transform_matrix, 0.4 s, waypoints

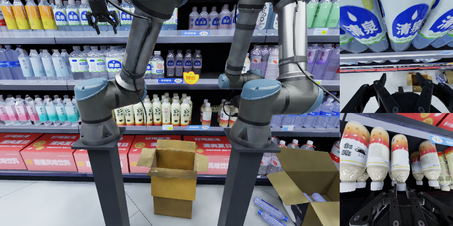R 471 -352 182, 88 24 -40, -26 97 0, 29. L 371 358 604, 45 -2 -89, -2 -100 2, 88. Camera -575 -2 561, 92 3 -40, 3 -100 0
right matrix: -0.389 -0.260 0.884 0.471 -0.103 0.966 0.239 -0.352 -0.915 0.002 -0.402 0.182; gripper: 0.029
left matrix: 0.893 -0.017 0.450 0.371 -0.007 -1.000 -0.024 0.358 0.450 0.018 -0.893 0.604; gripper: 0.088

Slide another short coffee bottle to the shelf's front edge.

right matrix: -0.391 -0.259 0.883 0.499 -0.100 0.966 0.239 -0.304 -0.915 0.005 -0.404 0.181; gripper: 0.000
